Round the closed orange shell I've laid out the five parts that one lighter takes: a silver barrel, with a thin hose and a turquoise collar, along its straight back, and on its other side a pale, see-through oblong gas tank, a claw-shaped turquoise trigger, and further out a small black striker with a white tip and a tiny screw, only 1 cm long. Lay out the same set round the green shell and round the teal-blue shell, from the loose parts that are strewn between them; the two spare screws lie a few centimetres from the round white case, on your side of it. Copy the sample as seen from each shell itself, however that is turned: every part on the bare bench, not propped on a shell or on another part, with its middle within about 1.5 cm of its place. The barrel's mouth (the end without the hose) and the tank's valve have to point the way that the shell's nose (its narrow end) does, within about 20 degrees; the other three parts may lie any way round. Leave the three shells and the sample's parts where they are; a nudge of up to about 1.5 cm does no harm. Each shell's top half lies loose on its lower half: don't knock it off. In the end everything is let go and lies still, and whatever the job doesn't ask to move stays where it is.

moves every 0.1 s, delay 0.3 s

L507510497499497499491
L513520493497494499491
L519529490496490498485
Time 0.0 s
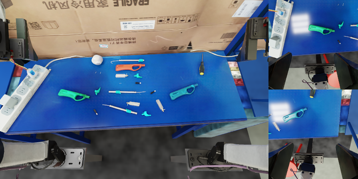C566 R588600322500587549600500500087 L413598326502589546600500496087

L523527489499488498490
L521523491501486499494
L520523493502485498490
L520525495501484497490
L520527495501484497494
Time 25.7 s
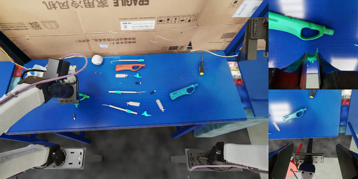C566 R588600322500587549600500500087 L433668313501597525600498503020

L497514492492500501490
L498511494494500501490
L498507496496500501514
L498506496496500501513
L498506496496500501511
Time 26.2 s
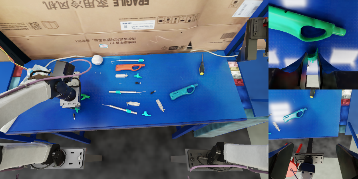C566 R588600322500587549600500500087 L432675310499599515600501503020

L498506496496500501500
L498506496496500501500
L498506496496500501500
L500493504503500500500
L502479512511500498500
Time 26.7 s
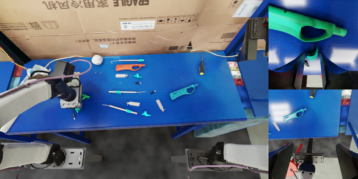C566 R588600322500587549600500500087 L432675310499599514600501503032

L502471516515500498500
L503466518517500497500
L502469515516500498500
L502470514515501498500
L505468520517503498500
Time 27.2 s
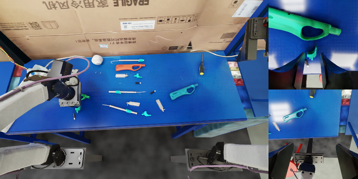C566 R588600322500587549600500500087 L433668313501597526600498503032

L507465527519505499500
L511469538520509500494
L514471548521513501494
L514474547519513502500
L516478551518514502500
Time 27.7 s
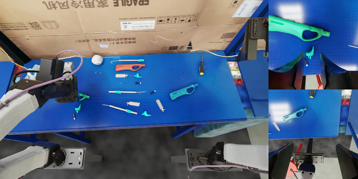C566 R588600322500587549600500500087 L434659318504591542600495501030

L518482553517516503500
L518484551516516502500
L520481555517517502500
L522479557519519501500
L522479554518518500500
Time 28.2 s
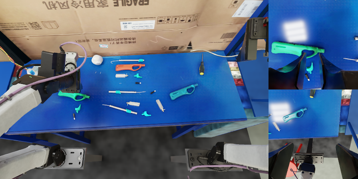C566 R588600322500587549600500500087 L437656331507584554599499488026

L523479554519519499500
L524478556519520499500
L522478552518518498500
L523482554518519498500
L522486553517519498500
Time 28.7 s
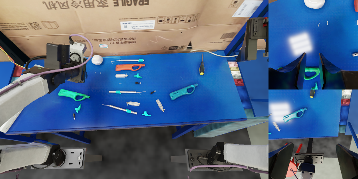C566 R588600322500587549600500500087 L443655345516577562596503471026

L520489552516519498500
L516496538511515498500
L513498526508511498500
L511500518505509498500
L509500516503507499500
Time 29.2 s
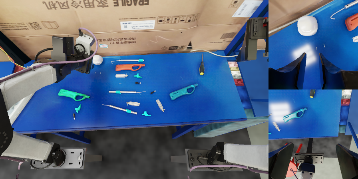C566 R588600322500587549600500500087 L448657358528570565589506455026

L507499515503506499500
L506497513503505499500
L505497509502505499500
L505498508501504499500
L504500506500504499500
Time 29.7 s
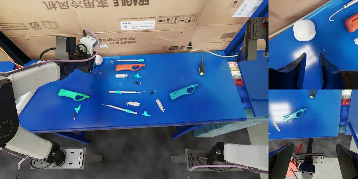C566 R588600322500587549600500500087 L450661359531572563587505452026

L504502504499504499500
L504501504499504499500
L504500505500504499500
L504499506500504499500
L504498506501504499500
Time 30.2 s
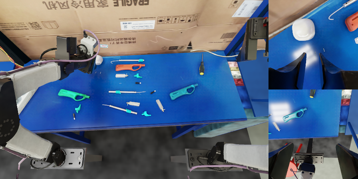C566 R588600322500587549600500500087 L450662359531573562587504451026

L504498506501504499500
L504498507501504499500
L504498507501504499500
L504498507501504499500
L504498507501503499500
L504497507501503499500
L504497506501503499500
L504496505501503499500
L504497505501503499500
L503497505
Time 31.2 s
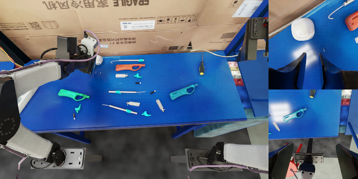C566 R588600322500587549600500500087 L450662359531573561587504450026

L503497505
L503497505
L503497505
L503497505
L502498504
L501499502
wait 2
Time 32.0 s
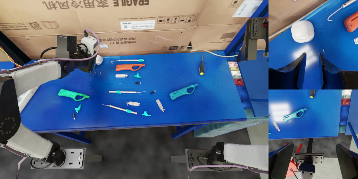C566 R588600322500587549600500500087 L450661360533572561586504449026

hold
L502508498498500500500
L503515495496501501500
L503521493494501501500
L502523493494500501500
L501522493494500501500
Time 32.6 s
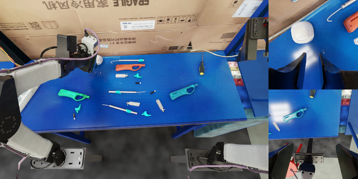C566 R588600322500587549600500500087 L450663360533573559585503448026

L501519493495500501500
L502514494496500501500
L502511495497500500500
L501511495497500500500
L501512495497500500500
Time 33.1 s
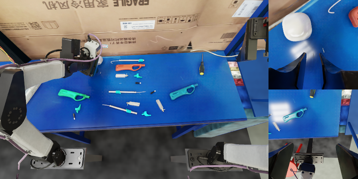C566 R588600322500587549600500500087 L450671358532578554585501448026

L502512494497500500500
L502510494497500500500
L502511494497500501500
L502511494497500501500
L502511494497500501500
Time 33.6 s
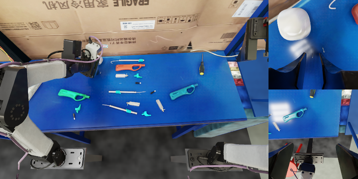C566 R588600322500587549600500500087 L450673358532579552585500448026

L500511494497500501500
L500511494497500501500
L500511494497500501500
L500511494497500501500
L500511493497500501500
L499511493497500501500
L499511493496500501500
L499511492496500501500
L499511492496500501500
L499511492496499501500
L499511492496500501500
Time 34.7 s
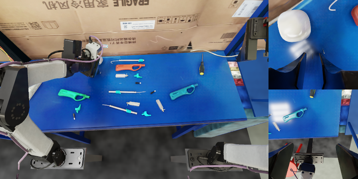C566 R588600322500587549600500500087 L450673358532579552585500448026

L499511492496500501500
L499511492496500501500
L499511491496499501495
L499511491496499501495
L499511491496499501494
L498511491496499501494
L498511491496499501494
L498511490496499501494
L498511490496499502494
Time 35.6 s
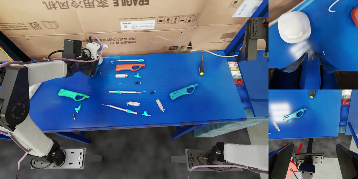C566 R588600322500587549600500500087 L451673359533578553585499447018

L497511490496499502495
L497511490496499502495
L497511490496499502495
L496511490496499502495
L495511490496498503500
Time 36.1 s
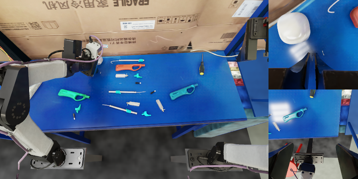C566 R588600322500587549600500500087 L451673359534578553585499447007

L495511490496498503500
L495511490496498503500
L495511490496498503500
L494490497501497502507
L493469504507497501500
L494460505510497500500
L495452507512498499500
L493444504515498499500
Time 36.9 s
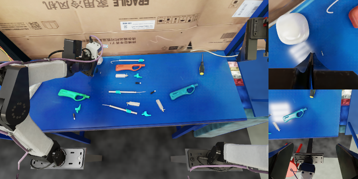C566 R588600322500587549600500500087 L451673359534578552585499447001

L489442499517498499500
L479452486515498500500
L471462479513497502500
L468471475512498502500
L470477474511499503500
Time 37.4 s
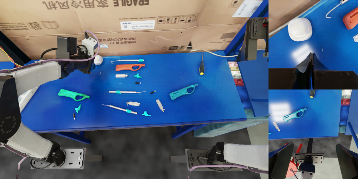C566 R588600322500587549600500500087 L449661357534572561586504448001

L471480474510500503500
L473481474510501503500
L483481483509502502500
L483483481508503502500
L481485478508503502500
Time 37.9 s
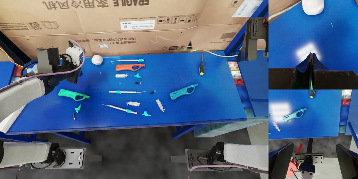C566 R588600322500587549600500500087 L435659344527570566588510453001

L474488470507502503500
L483487477507502502500
L485487478507503503500
L482489476507503503500
L475490469507502504500
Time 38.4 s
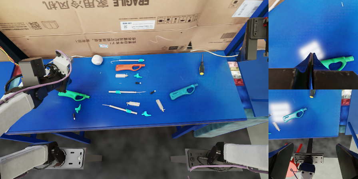C566 R588600322500587549600500500087 L424658335523569568589515456001

L483489478507503503500
L487491478506505504500
L486494475504505504500
L482495470504504504500
L486494476504504504500
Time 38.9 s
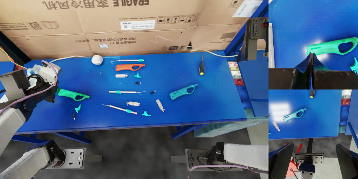C566 R588600322500587549600500500087 L415658326519568571589520458001

L495499480502506502500
L500503483500507500500
L501505485499506499500
L500505487500504498500
L502504489500504498500
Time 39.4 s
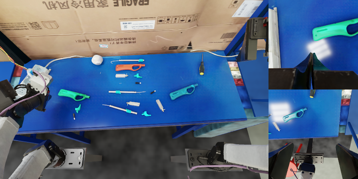C566 R588600322500587549600500500087 L407659316516570570588522458001

L503501492501504498500
L506501495501504498500
L507502497500503497500
L507503498500503497500
L507504498500502496500
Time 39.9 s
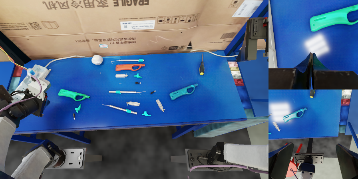C566 R588600322500587549600500500087 L405662312518573566588519456001

L507501498501502497500
L506498499502502498500
L505496500503502499500
L505495500503502499500
L505495500503502499500
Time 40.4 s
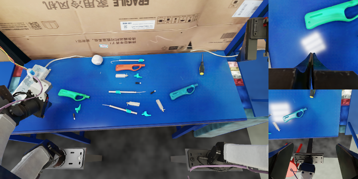C566 R588600322500587549600500500087 L406665311520575563588514455001

L505495500503502498500
L505495500503502498500
L505495501504501499500
L505494501504501499500
L504493501504501499500
L504493502504501499500
L504493502504501499500
L504493502504501499500
L504493502504501499500
L509495502503504499500
L513497503502506499500
L514503501499506498500
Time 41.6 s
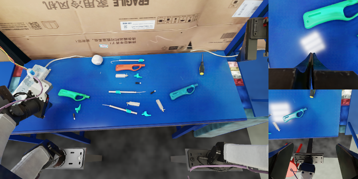C566 R588600322500587549600500500087 L406666311521575562588513454001

L514507499497505497500
L511512495495503495500
L509514494493502494500
L509513494494501495500
L508511494495501495500
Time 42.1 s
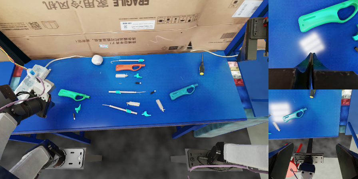C566 R588600322500587549600500500087 L409668311526576559586509450001

L507507496497501497500
L506505497498501497500
L505503498499501498514
L504502499499501499513
L504501499500501499509
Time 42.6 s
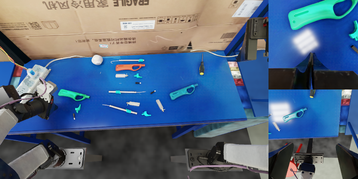C566 R588600322500587549600500500087 L410671309529579554586503449001

L504501499
L504500499
L504501499
L498494502503500502500
L492487505506498505500
L490478508510498508500
L489471511513499510500
L491468511514499511500
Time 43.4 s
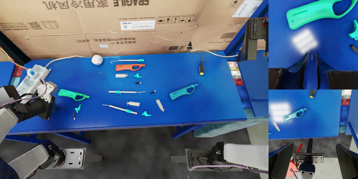C566 R588600322500587549600500500087 L410671309529578555586504449014

L492468511514499510500
L503464521515497508500
L514460532517495505500
L523467539514493500507
L521473541511490496507
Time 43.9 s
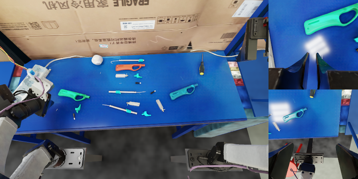C566 R588600322500587549600500500087 L408660313520570568585522452014

L517479541508487493505
L507481534507487495500
L508478538508487495500
L511474543509487495500
L520472550509488494500
